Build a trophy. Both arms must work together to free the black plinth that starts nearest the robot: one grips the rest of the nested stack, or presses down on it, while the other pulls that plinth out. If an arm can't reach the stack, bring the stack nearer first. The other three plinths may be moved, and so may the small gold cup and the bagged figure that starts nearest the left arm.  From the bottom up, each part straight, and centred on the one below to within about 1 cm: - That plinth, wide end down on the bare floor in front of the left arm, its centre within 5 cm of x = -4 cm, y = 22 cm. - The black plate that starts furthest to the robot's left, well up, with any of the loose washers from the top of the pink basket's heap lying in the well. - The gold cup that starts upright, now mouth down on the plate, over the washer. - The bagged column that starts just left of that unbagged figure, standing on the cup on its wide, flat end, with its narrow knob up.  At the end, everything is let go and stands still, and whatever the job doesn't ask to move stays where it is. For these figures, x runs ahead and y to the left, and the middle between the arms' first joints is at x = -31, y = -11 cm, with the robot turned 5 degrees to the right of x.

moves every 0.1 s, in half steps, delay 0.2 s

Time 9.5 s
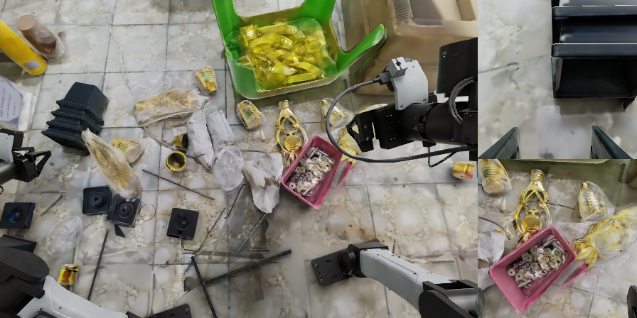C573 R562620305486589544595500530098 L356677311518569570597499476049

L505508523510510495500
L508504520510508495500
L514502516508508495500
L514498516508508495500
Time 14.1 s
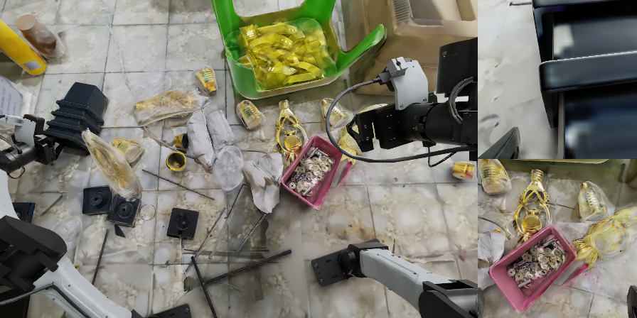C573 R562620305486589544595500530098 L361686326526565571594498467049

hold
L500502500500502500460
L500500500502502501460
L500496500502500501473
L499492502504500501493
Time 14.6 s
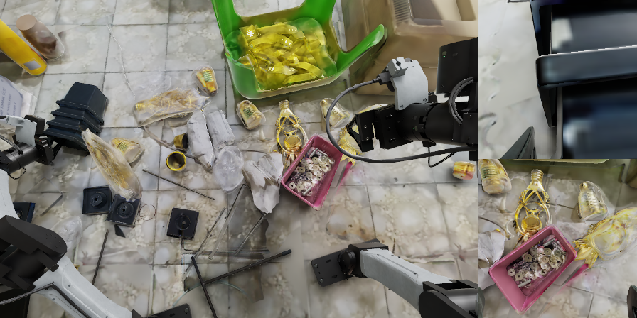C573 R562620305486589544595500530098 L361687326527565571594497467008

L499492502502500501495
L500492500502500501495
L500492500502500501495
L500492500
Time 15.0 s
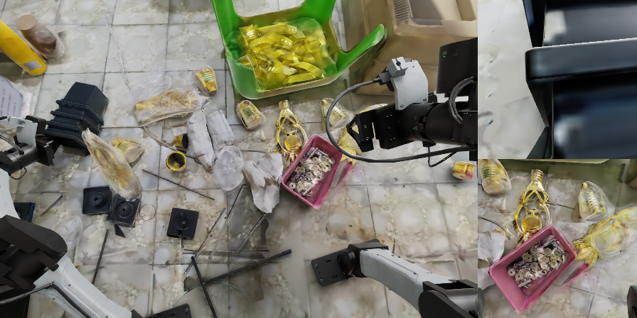C573 R562620305486589544595500530098 L361687326527565571594497467006

L500492500
L498488499506500500495
L499482497511500498495
L499472496518502496495
L499462497524502494495
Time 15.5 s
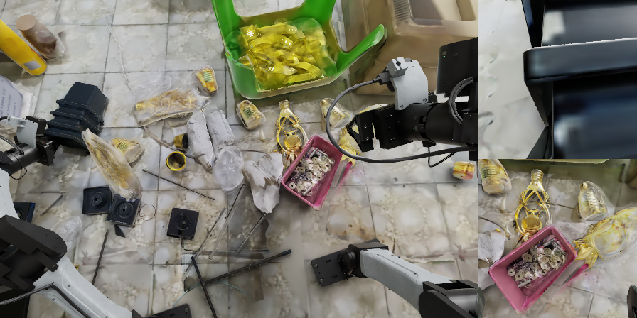C573 R562620305486589544595500530098 L362687326527565571594498467006

L497448497529502491495
L495436496533500491495
L493422495536500489495
L491410497540500489495
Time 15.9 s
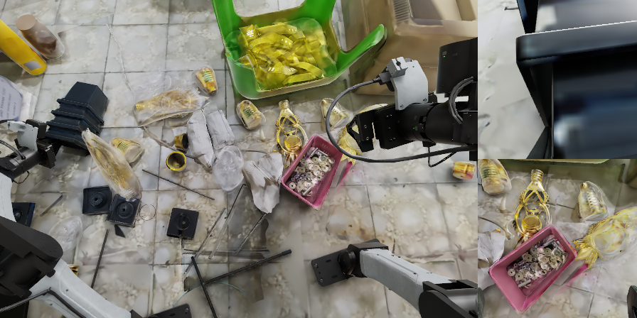C573 R562620305486589544595500530098 L363687324529558576594498466006

L487400502543500492495
L484388503544502495495
L484390509538504501495
L483392513534504506495
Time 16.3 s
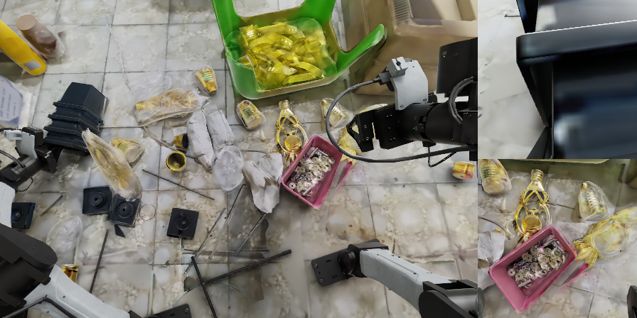C573 R562620305486589544595500530098 L364686322530550581595494468006

L484392515531504509495
L484394515531506509495
L484392514528506510495
L484394514528506510495
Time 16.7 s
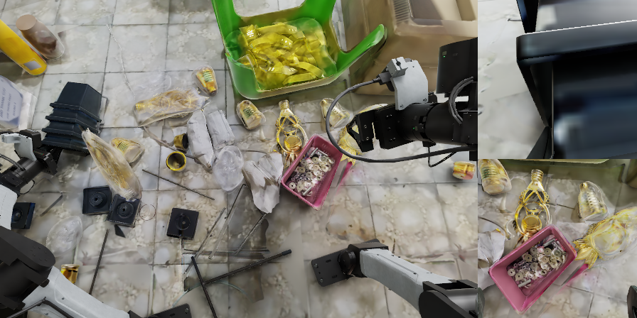C573 R562620305486589544595500530098 L363686322531547583595492469006

L484400514528506512495
L487418512522506510495
L492450510515504505495
L495484507506502502495
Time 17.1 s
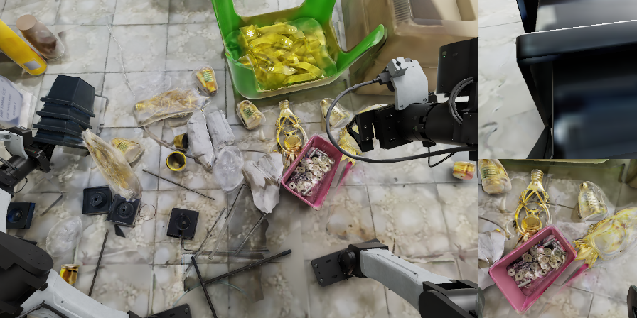C573 R562620305486589544595500530098 L362675323531539587594499467006

L501508503
L500516500
L500516500
L500516500
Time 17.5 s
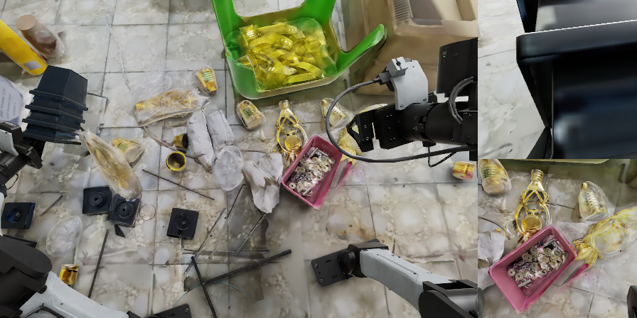C573 R562620305486589544595500530098 L361671324531536588594501466006

L500514500
L500514500
L500514500
L500514500
L500514500
L500514500
L502484490499500497495
L503456480501500498495
L502442475503502499495
L505414468506502500495
L507388462510504502495
L511384464512506502495
L531394454513512500495
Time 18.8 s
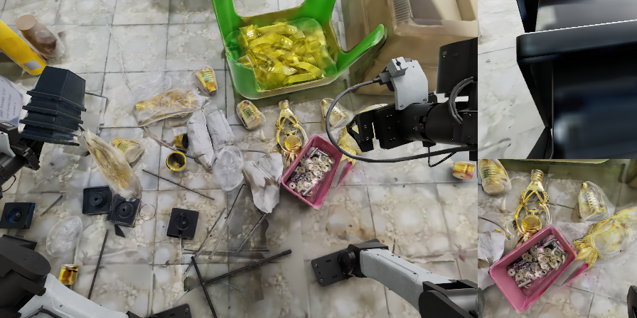C573 R562620305486589544595500530098 L361666321531537588594500467006

L549408446511516500495
L559426443510516497495
L574448437508518496495
L585468435506520496495
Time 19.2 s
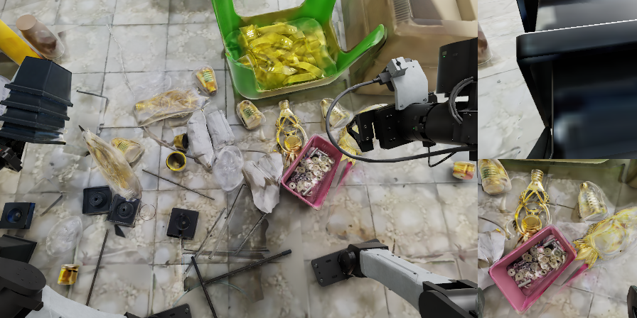C573 R562620305486589544595500530098 L363652316532533589594503465006

L593482431504522495495
L572486447504518495495
L574486448506518496495
L582486444506520496495
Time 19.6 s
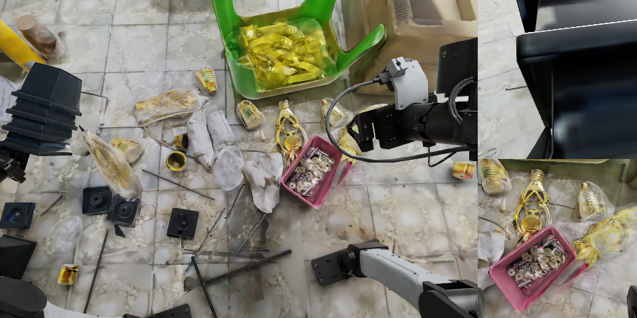C573 R562620305486589544595500530098 L373649308538532587591503459006

L596490435504522495495
L578486447506520496495
L583486447506520494495
L591490443506522494495
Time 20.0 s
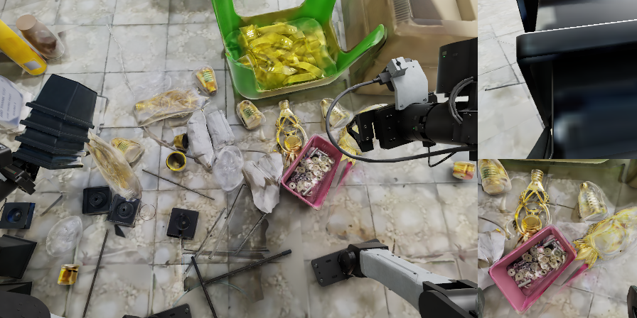C573 R562620305486589544595500530098 L381649302542533585589504454006

L606496436503524491495
L589492449503520491495
L591492448504520489495
L598494446504522489495
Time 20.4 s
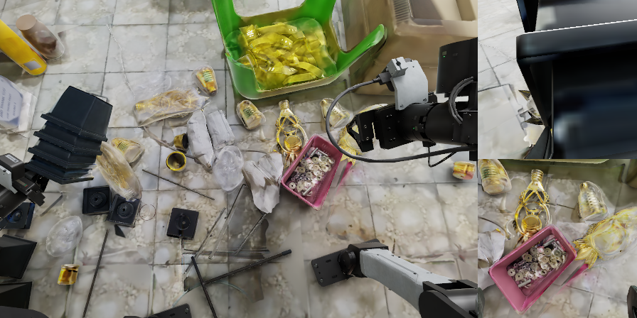C573 R562620305486589544595500530098 L390648295547533582585506448006

L613498439503526486495
L597494450503522486495
L599494449503524486495
L603498446504524484495
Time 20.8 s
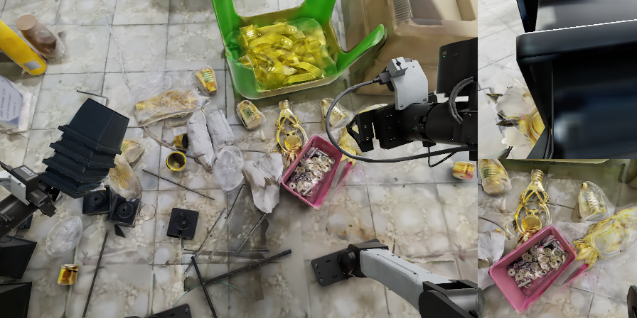C573 R562620305486589544595500530098 L398649289551534579582508443006

L616500438502526484495
L600498447500522481495
L600494447500522481495
L603496444500524481495
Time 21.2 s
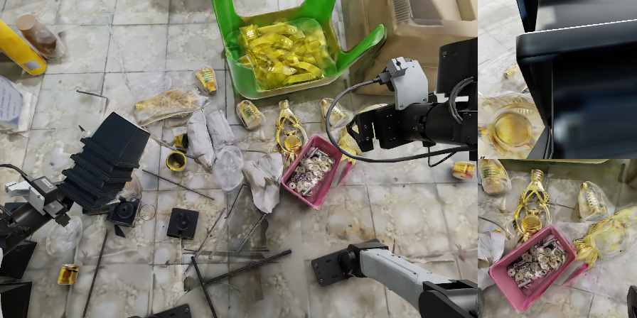C573 R562620305486589544595500530098 L410650283558535573575510435006

L619500436499526480495
L601496445499522480495
L601496445497520480495
L601498443497522480495
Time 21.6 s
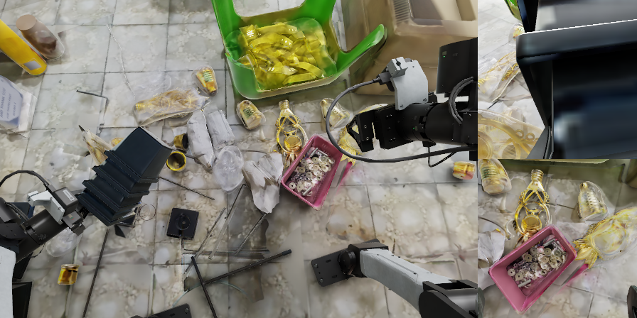C573 R562620305486589544595500530098 L421651278565535567568511428006

L614502437494524476495
L596498445494520476495
R480498478502490501487 L592498444493520478495
R462494457503480503487 L596500441493520478495
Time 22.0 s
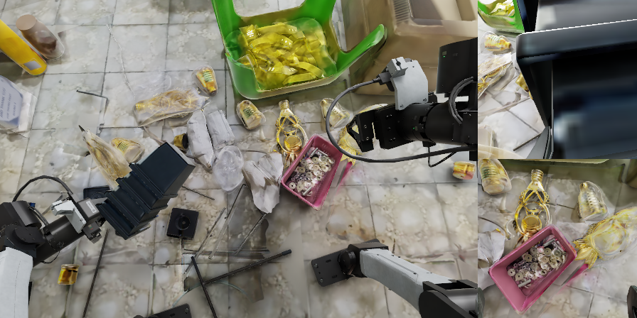C573 R562620305486589544595500530098 L431652273571535561561513422006

R445492435505470504492 L611504434491524478495
R453486443507474505500 L593502442489518477495
R450486437507472505486 L589500443488518479495
R447492434502470505486 L591502441487518478495
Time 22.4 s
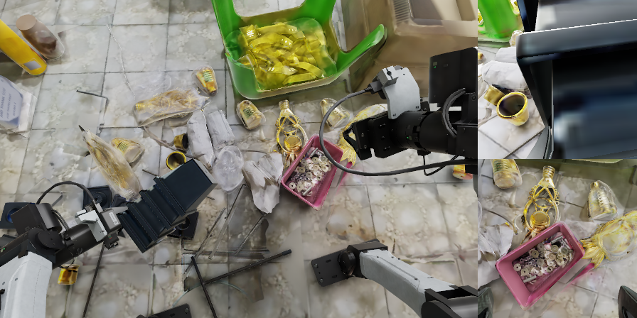C573 R556619300481587545592500539086 L444653267578535552551513415006

R438496424502464505492 L604506435486522480495
R455496437501472504500 L583504447488516481495
R456496433501472504486 L575506451487514483495
R453498430501472504486 L578512449487516483495
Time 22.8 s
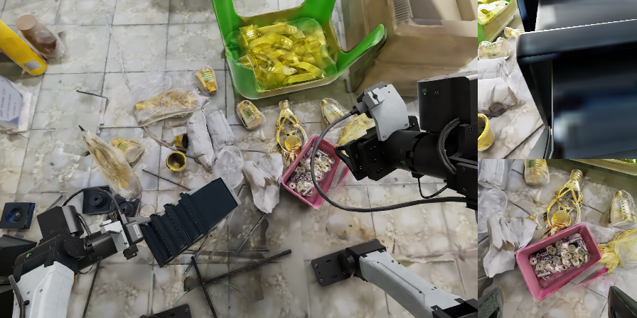C573 R548618291473585545585500552072 L456654260583535543541512410006

R444500420500466506493 L591516441486520484495
R462500435500476506500 L573512450486516484495
R468502435501480504485 L564516451486514486495
R466506428501478504485 L565522449484516490495
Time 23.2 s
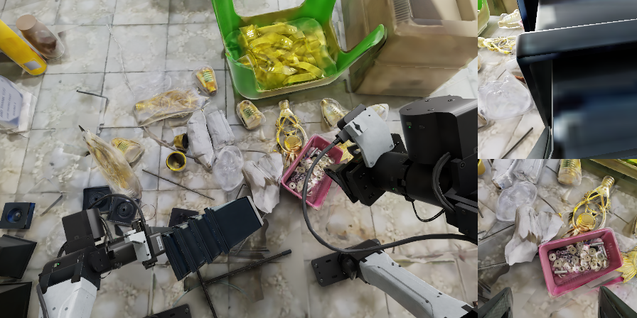C573 R540617282464584541575499566059 L468655254588535534532511406006

R458508417501474504492 L577530439486522493495
R476504442502486505500 L561526450486518493495
R481506446503488503489 L550530456487514495495
R480512444505488504489 L548536456488514498495
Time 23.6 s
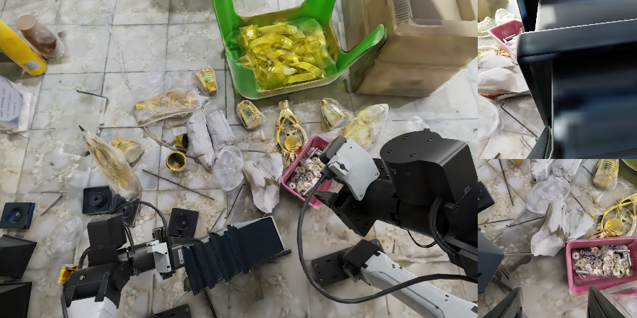C573 R533618269455583534561501579045 L478657247591534523521509403006

R469514427507480505494 L556542444489520502495
R480506450508490507500 L545534452489516500495
R483504458507494509490 L541536457490514503495
R481510457509496512491 L542542454490516503495
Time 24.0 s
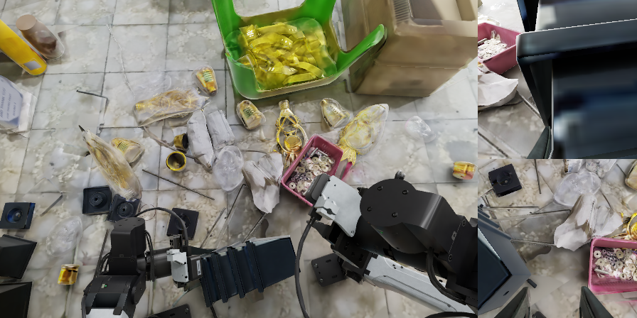C573 R529621257451583526548500588035 L486660241593535513511507401006

R476516438509488512495 L550548444492520505495
R481508457507494511500 L538540454492516504495
R484508462506500513491 L536540458494514504495
R483512460506500513491 L539542457496516505495
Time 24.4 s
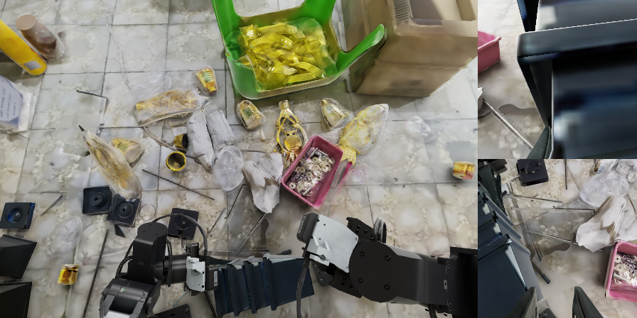C573 R526625246447582521534498594026 L493665234592538502500504400006

R480522438506492513495 L545550446495520507495
R485512460505500515500 L533546457495514507495
R482510462505502517492 L527548467497510509495
R479512458505500517492 L528550470498508510495
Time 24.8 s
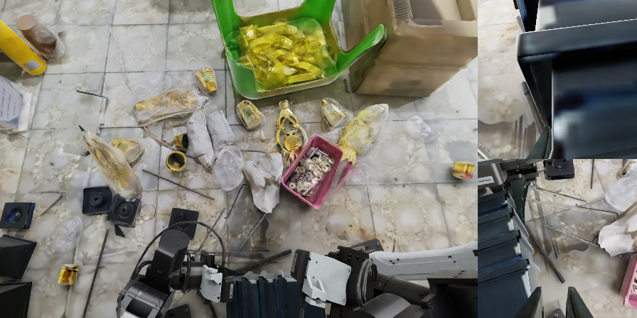C573 R524630235445582516523496597018 L500669227591540492489503401006

R477518439505492515500 L533558463498512512495
R480512456503498514500 L522552470497508509495
R479516458503500514490 L515550482500502513495
R477526451503498514490 L510552489503498516495
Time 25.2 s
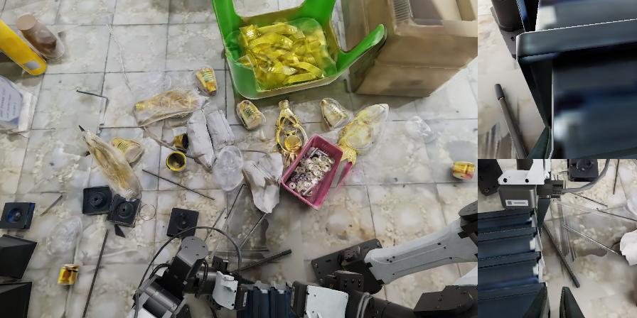C573 R523633227441579513515495599010 L505674223588544485483501401006

R478536437504490512500 L512558485501498520495
R479526452502496511500 L505552487500498517495
R481530459500500513500 L501542492501496515495
R483540458499500515500 L499530496503498514495
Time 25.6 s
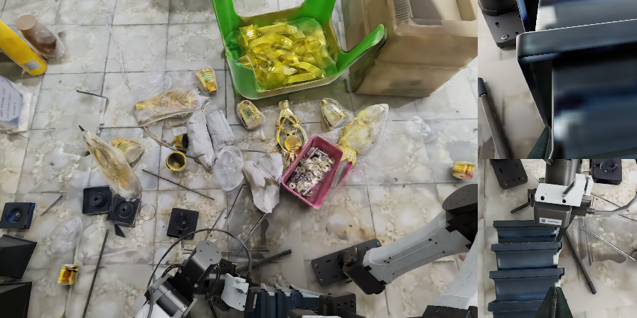C573 R522639216439579510506492599000 L508681221584552484481499402006

R489552454500498513500 L500526494503498514495
R488540462498500512500 L499522496502500511495
R486532469498504512500 L499520497500500513495
R487528476497506514500 L499518497500500513495
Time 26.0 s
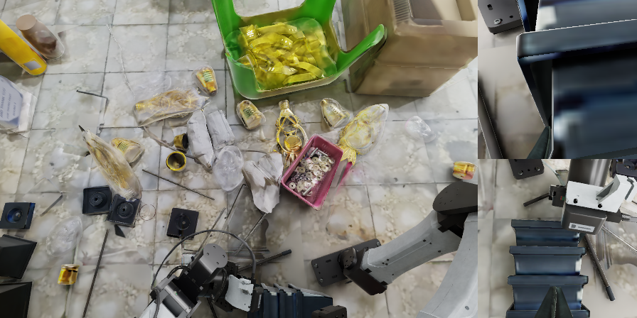C573 R521647210438578509502491600000 L508683221581556485482500402006

R490530480498506512500 L498516493500500513495
R493526483498506510500 L497518490498500512495
R492518487498506510500 L495518490498500512495
R491514490498506510500 L496516492497500509495
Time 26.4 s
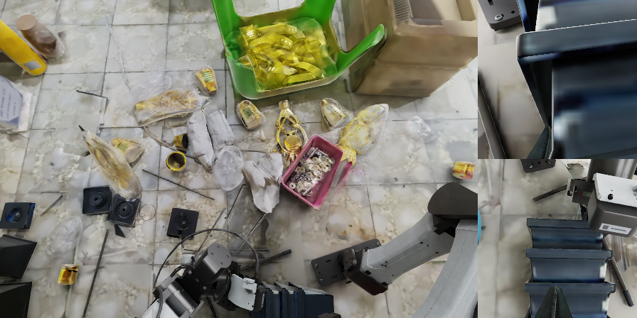C573 R521654205437578507501492600000 L509684221579560486483500402006

R494512494501504509500 L496516492497500509495
R493512495501504509500 L496516492497500509495
R495512496501504509500 L496514492497500509495
R495512496501504509500 L496514492497502508495
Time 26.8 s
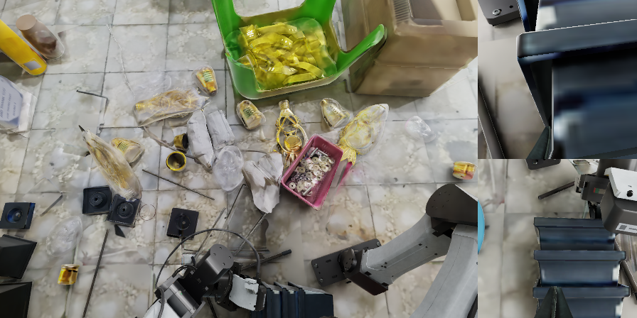C573 R521657203437577507501493600000 L509685222578561487483500401006

R494508498502504507500 L496512494497500508495
R494502500502504507500 L498508495
R494498504504504508500 L497504497
R495498507504504508500 L497506497
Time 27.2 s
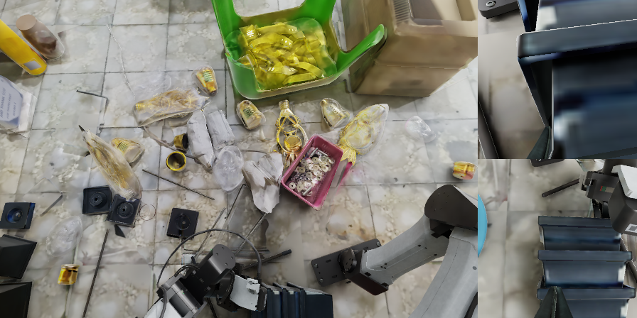C573 R521659202436577506501493600000 L509686221576563486483499402006

R495498507504504508500 L496504499
R495498507504504508500 L496504499
R496498505502504505500 L496504499
R497498503 L496504499
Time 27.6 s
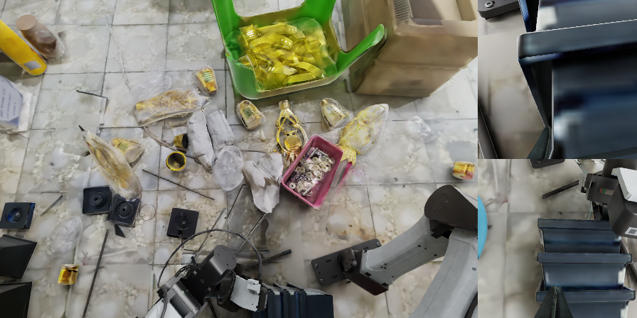C573 R521659202435576507502493600000 L509686221576564486483498402006

L496504499
L496502499
L496504499
hold
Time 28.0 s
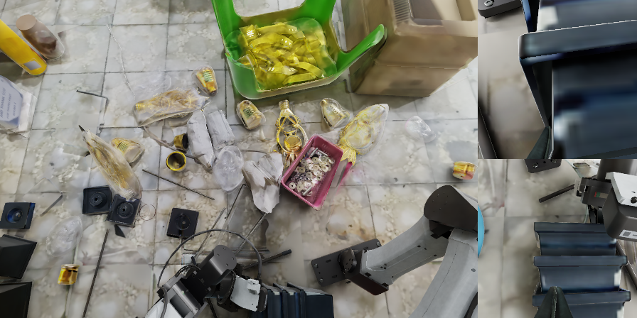C573 R520659203434575508504492600000 L509686221576564485483498402006

hold
hold
R482518502
R467532503 L498504499
R460540505 L498504499
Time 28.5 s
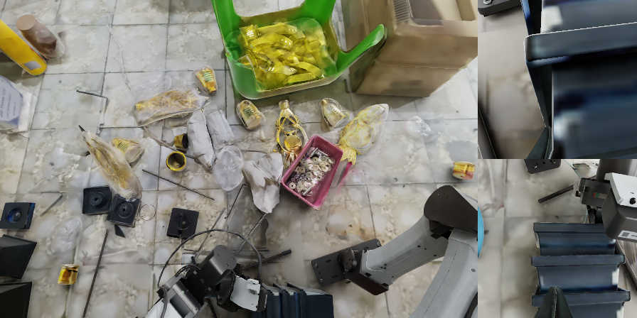C573 R520659202434575508504492600000 L509686220575564485483498401006

R460534498 L498504499
R465526490496492499500 L498506499
R475518487496492499500 L498504499
R485518488496492499500 L498504499
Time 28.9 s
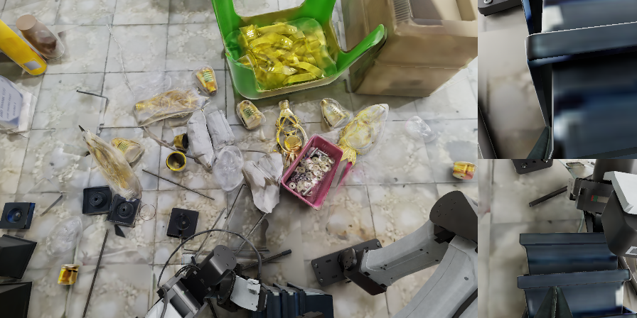C573 R515665205434574512507490599000 L509686221575564486483498401006

R491518490497492497500 L498504499
R494520494497494497500 L498504499
R496516494497494497500 L498504499
R498514495497494497500
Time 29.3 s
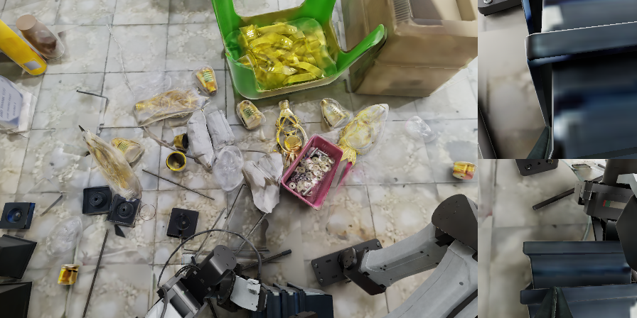C573 R513668204433574510505491599000 L508686220575564486483498401006

R499514496497496497500
R501516496498496495500
R503518497499496496500
R502514494
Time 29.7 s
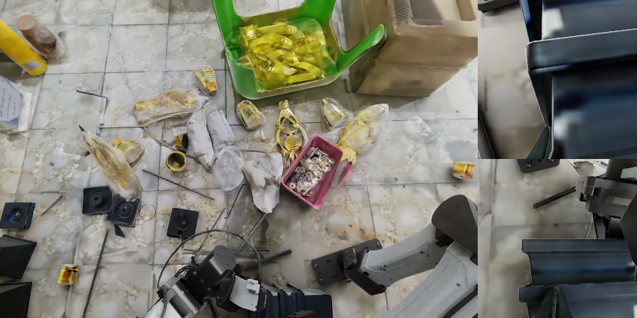C573 R513669204433573510505491600000 L508687220575565485483497401006

R502510494 L504498501
R501508496 L504496501
R501508496 L504496501
R501508498 L504496501
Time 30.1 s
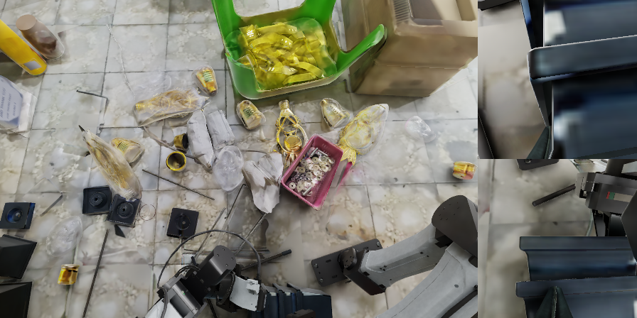C573 R513670204433574510505491599000 L508687220575565485483497401006

R501508498 L504496501
R501506496 L504496501
R501506496 L504498501
R501506496
R501506496
hold
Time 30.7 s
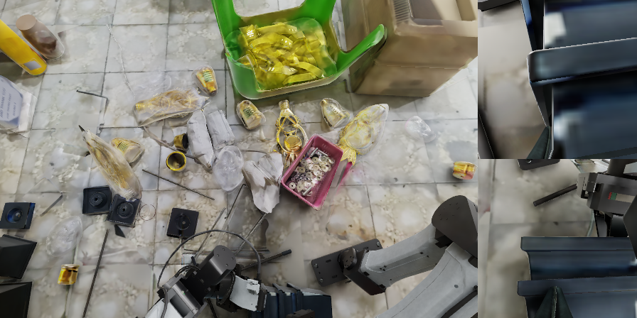C573 R513671203433574509504492600000 L508687220575565486483498401006

hold
hold
R502508501
R502512501
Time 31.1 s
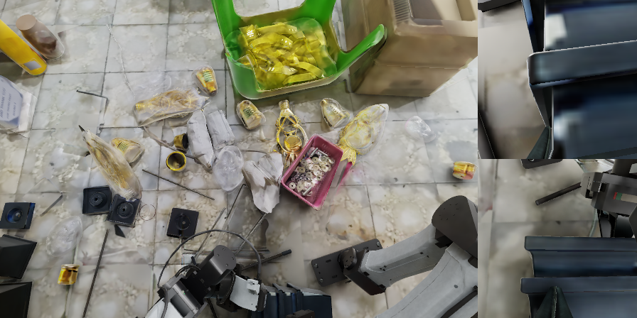C573 R513671203433574509503491600000 L508687220575565486483498401006

R502516501
R501522503
R502522501
R506522502
R506520502
R508520503
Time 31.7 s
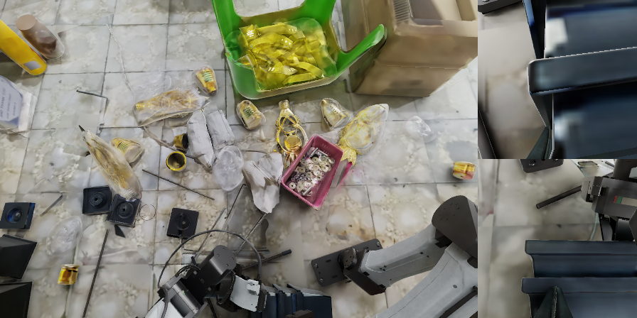C573 R512671203432573508504492600000 L508687221575565486482499402006

R508520503
R508520503
R508520503
R508520503
R508520503
R508520503
R508520503
R508520503
R508520503
R508516503 L492498499
R509512503 L483496500
R509512503 L466496500
R509514503500500494500 L450494497
R511514504502498494500 L431492496
R511514504503500492500 L423488489503510497495
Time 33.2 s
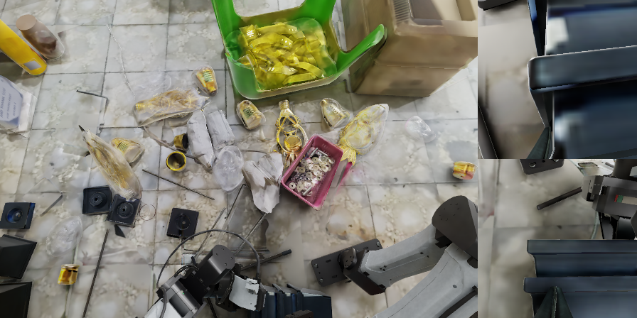C573 R512671203432572508504493600000 L506687222575565487486497401006

R512514507505500493500 L428488482504516495495
R512512509505500493500 L434490472501520496495
R511508510504500495500 L450494467503522499495
R510508508 L465488466503522497495
